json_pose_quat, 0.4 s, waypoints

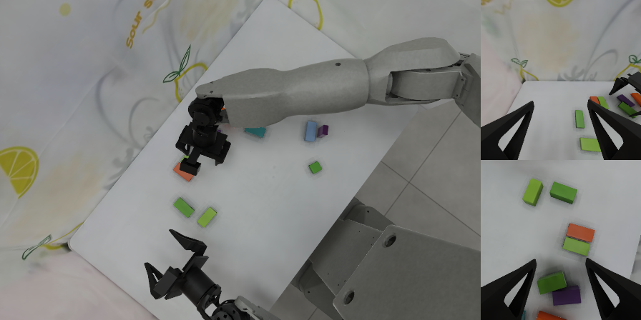R 525 30 59, -16 46 -87, 95 30 -1, 82. L 447 248 191, 94 2 -35, 1 -100 -1, 89. Camera 406 17 839, 4 -6 -100, -79 -61 0
{"right": {"position": [0.525, 0.030, 0.059], "rotation": [0.206, -0.573, -0.781, -0.143], "gripper": 0.082}, "left": {"position": [0.447, 0.248, 0.191], "rotation": [0.008, -0.823, -0.003, -0.568], "gripper": 0.089}}

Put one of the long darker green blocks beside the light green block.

{"right": {"position": [0.521, -0.020, 0.053], "rotation": [0.098, -0.463, -0.879, -0.050], "gripper": 0.083}, "left": {"position": [0.447, 0.247, 0.189]}}
